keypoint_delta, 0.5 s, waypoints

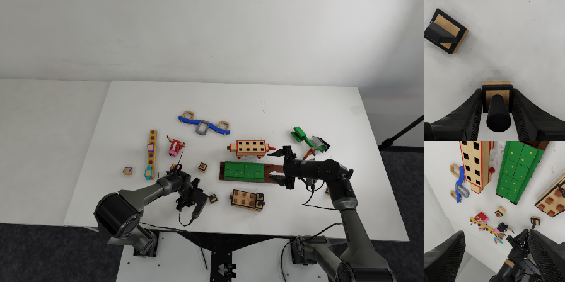R 210 766 320, -55 74 39, 9 52 -85, 72. L -91 971 250, 11 99 -7, -51 0 -86, 31. Camera 996, -1 88 48, 100 1 0

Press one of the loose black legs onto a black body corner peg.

R522505493526512508528510517 L548442509527501536493499485
